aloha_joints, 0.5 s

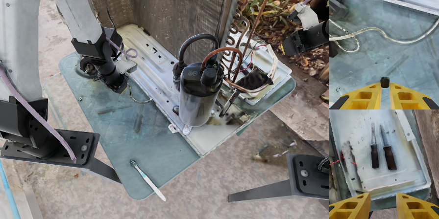R joints -8 130 64 -4 -21 -34, 428 -304 211, 37 32 -87, 52 -85 -9, 26. L joints -8 140 48 7 0 23, 289 273 101, 9 0 -100, -51 -86 -4, 7. Camera -89 7 722, 44 12 -89, 13 -99 -7
[-0.140, 2.446, 0.830, 0.130, 0.001, 0.394, 0.08, -0.133, 2.261, 1.112, -0.070, -0.367, -0.597, 0.28]

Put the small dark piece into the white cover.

[-0.329, 2.041, 0.555, 0.330, -0.019, 0.532, 0.04, -0.150, 1.838, 0.824, -0.086, -0.547, -0.202, 0.27]
